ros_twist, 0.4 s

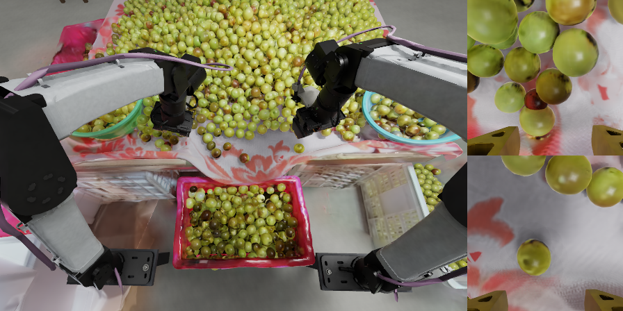R 353 -201 467, 4 2 -100, 38 -92 0, 43. L 359 190 451, 9 28 -96, -8 -95 -29, 40. Camera 55 -1 940, 42 2 -91, 2 -100 -2

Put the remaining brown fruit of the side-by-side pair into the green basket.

right_twist: {linear: {x: -0.007, y: 0.011, z: -0.012}, angular: {x: -0.01, y: 0.00, z: -0.01}}
right_gripper: {position: 0.042}
left_twist: {linear: {x: -0.002, y: -0.003, z: -0.002}, angular: {x: 0.00, y: 0.00, z: 0.00}}
left_gripper: {position: 0.039}
